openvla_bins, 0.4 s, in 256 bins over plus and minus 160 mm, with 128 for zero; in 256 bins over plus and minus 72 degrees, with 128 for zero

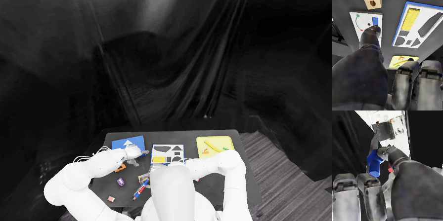R -129 437 946, -71 70 8, 70 71 0, 18, tips -42 -83 196, -42 -109 196, -22 -77 99, -3 -78 93, 16 -85 82. L -171 319 1074, 18 49 85, 57 -76 32, 80, tips -61 48 200, -62 142 198, -28 75 100, -8 77 94, 9 86 86. Camera 1231, -3 -66 -75

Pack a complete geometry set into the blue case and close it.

130 99 133 78 140 151 0 128 128 128 128 128 128 128 128 128 128 128 128 128 128 128 128 128 128 128 128 128 220 128 128 128 128 128 128 128 128 128 128 128 128 128 128 128
